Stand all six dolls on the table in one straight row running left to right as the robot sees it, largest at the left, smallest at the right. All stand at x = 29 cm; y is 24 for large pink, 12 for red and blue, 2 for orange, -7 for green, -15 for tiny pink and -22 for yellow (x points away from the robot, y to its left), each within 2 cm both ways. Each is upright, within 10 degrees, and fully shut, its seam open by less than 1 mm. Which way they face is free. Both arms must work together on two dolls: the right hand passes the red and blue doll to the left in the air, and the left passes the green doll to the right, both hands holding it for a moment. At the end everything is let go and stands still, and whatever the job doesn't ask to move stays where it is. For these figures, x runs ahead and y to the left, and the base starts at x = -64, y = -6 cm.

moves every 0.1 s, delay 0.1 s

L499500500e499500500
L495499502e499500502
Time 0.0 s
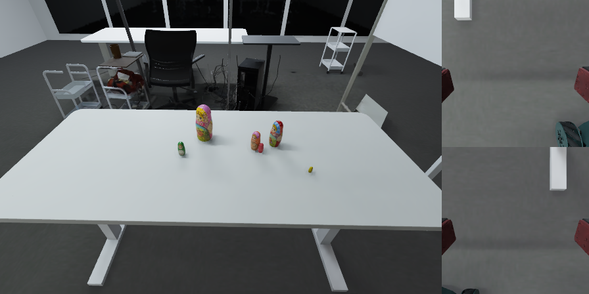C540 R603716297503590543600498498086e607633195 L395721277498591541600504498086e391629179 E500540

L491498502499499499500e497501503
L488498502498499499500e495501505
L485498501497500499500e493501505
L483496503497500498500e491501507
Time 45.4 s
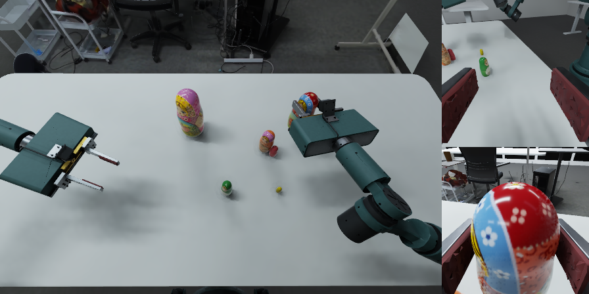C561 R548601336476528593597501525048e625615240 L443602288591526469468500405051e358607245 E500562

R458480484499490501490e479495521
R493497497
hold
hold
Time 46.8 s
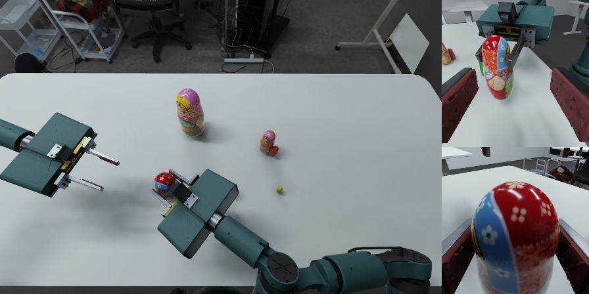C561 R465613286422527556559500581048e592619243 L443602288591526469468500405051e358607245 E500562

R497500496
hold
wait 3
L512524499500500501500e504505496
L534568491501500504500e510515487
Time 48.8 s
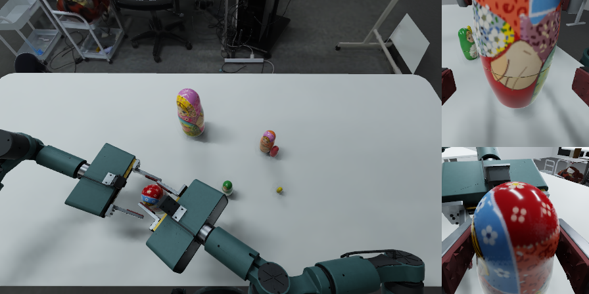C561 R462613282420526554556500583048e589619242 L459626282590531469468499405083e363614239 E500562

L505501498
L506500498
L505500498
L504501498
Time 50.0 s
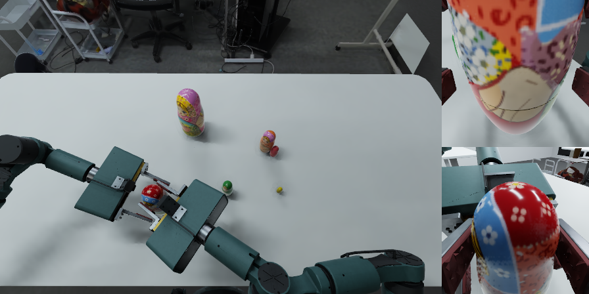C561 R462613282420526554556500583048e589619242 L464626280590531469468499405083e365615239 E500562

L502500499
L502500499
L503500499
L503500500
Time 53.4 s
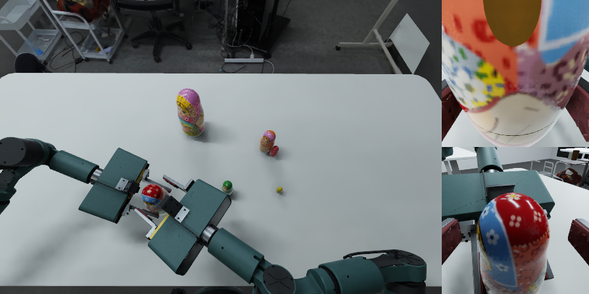C561 R464611281420526555556500583077e590620242 L467626279590531469467499405056e367616239 E500562

R506493496e501505487
R507493495
R508491494
R508491495
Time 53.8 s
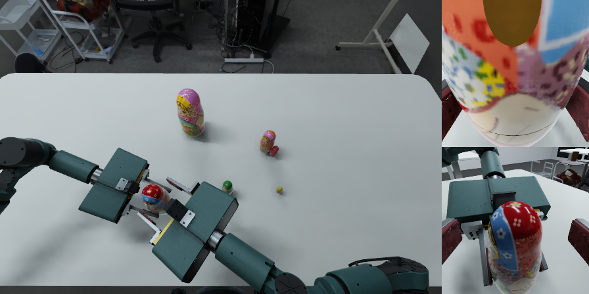C561 R467607279420526554556500583077e591621239 L467626279590531469467499405056e367616239 E500562

R509491495
R507493496e502503492
R503497498e500503492
hold
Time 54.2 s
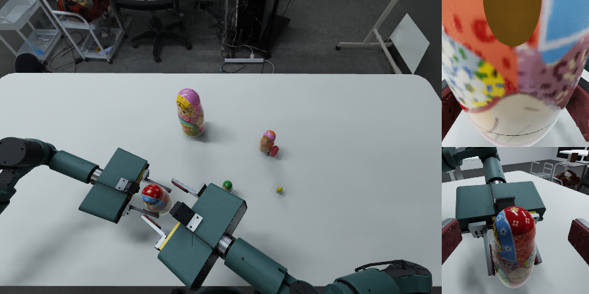C561 R470604277420526554556500583077e592622238 L467626279590531469467499405056e367616239 E500562

hold
hold
L495507513500495500490e498500498
L482521539500486500490e493499492
L477524543500484500490e492499491
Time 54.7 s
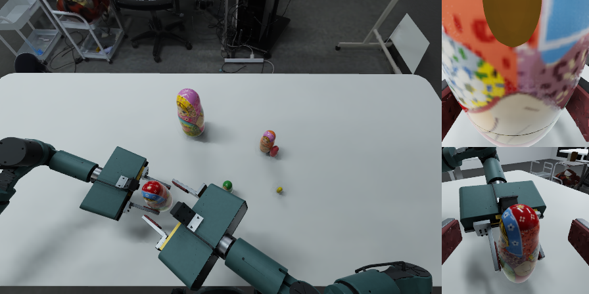C561 R470604277420526554556500583077e592622237 L465629284592530475474499404056e366616238 E500562

L488512520500492500490e496499495
L498502503
hold
hold
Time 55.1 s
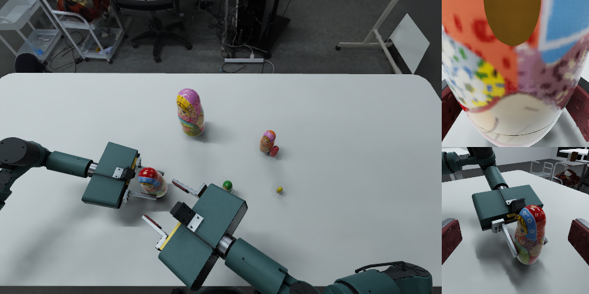C561 R470604277420526554556500583077e592622237 L460634293594531485484499401056e364616236 E500562

hold
L499506500
L498512501
L499510501
L500506500
L500506500
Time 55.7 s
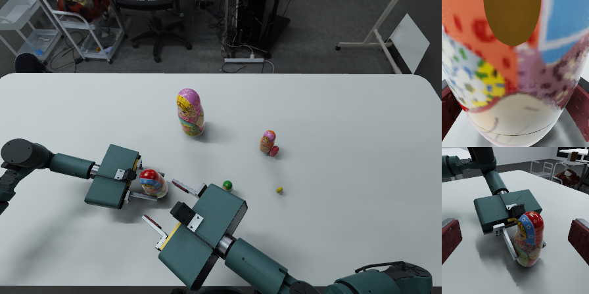C561 R470604277420526554556500583077e592622237 L460637293594531485484500401056e365616236 E500562

L500503500500500500522
L500501499500500500522
L500501500500500501515
hold
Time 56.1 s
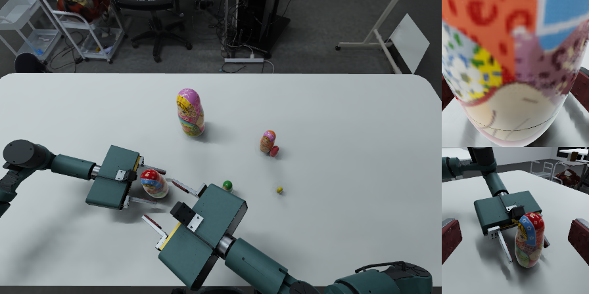C561 R470604277420526554556500583077e592622237 L460638293594531485484499401077e365616236 E500562

hold
hold
L495496500
L491492501
L490491502
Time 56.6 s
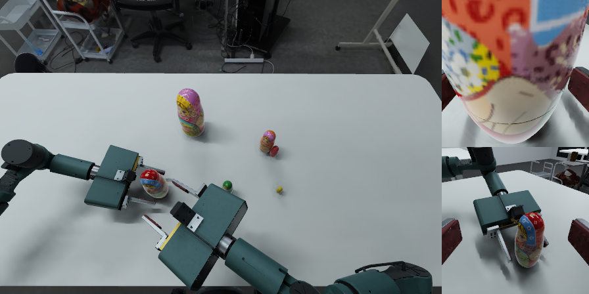C561 R470604277420526554556500583077e592622237 L459638293594531485484499401077e364616236 E500562

L490491502
L489491502
L489491502
L490491502
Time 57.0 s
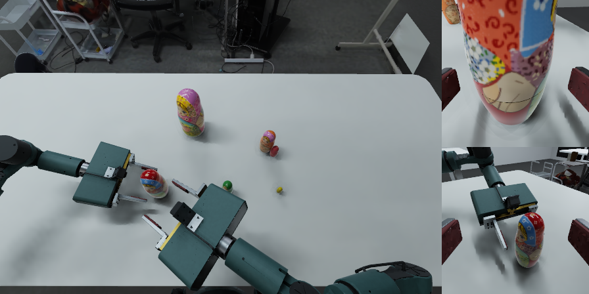C561 R470604277420526554556500583077e592622237 L454634293594531485484499401077e361614236 E500562

L491492502
L491492502
L490491502
L490491501
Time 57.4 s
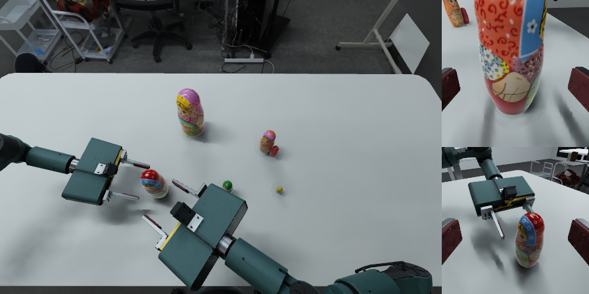C561 R470604277420526554556500583077e592622237 L450630294594531485484499401077e359612236 E500562

L490491501
L489491502
L489491502
L490491502
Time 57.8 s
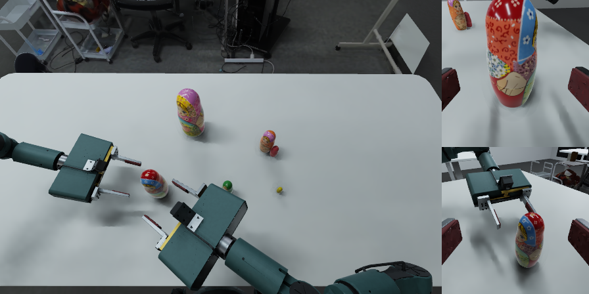C561 R470604277420526554556500583077e592622237 L445626295594531485484499401077e356610236 E500562

L491492502
L495496501
hold
hold
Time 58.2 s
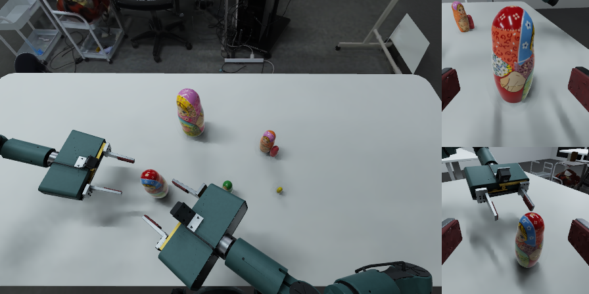C561 R470604277420526554556500583077e592622237 L442624295594531485485499401077e355609237 E500562

hold
L504499512500497500500e507503505
L514496544501491499500e526510518
L526489576503484499500e547513533
L537479591502481498500e561509543
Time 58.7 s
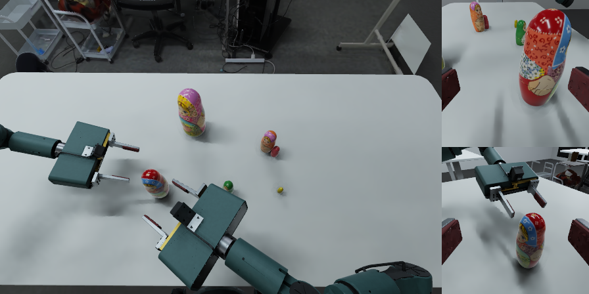C561 R470604277420526554556500583077e592622237 L446623308595531494494499400077e362611242 E500562

L543470588500483496500e567501545
L541469569500487496500e559494538
L529476541500492497500e538494523
L512490515500497498500e515497509
